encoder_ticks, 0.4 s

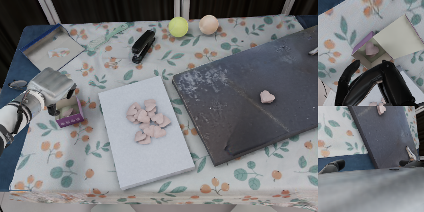R joints 0 -68 2 -91 -86 87 -6, 323 -417 141, 51 44 -74, 85 -9 53, 97, tips -17 71 142, -22 155 140, -27 82 85, -45 82 84, -55 84 62. L joints -43 -67 1 -94 51 46 44, 423 350 64, -8 -16 -98, 92 -38 -2, 45, tips 30 89 122, 48 127 134, 39 81 78, 58 80 75, 65 81 53. Camera 21 16 740, 50 8 -86, 4 -100 -7
2051,1277,2071,1018,1071,3041,1975,97,-17,71,142,-22,155,140,-27,82,85,-45,82,84,-55,84,62,1564,1291,2064,982,2631,2575,2549,45,30,89,122,48,127,134,39,81,78,58,80,75,65,81,53

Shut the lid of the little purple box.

2051,1277,2071,1018,1071,3041,1975,96,-17,71,142,-22,155,140,-27,82,85,-45,82,84,-55,84,62,1345,1343,2091,870,2143,2606,2761,53,30,90,121,48,127,134,39,81,78,58,80,75,65,81,53
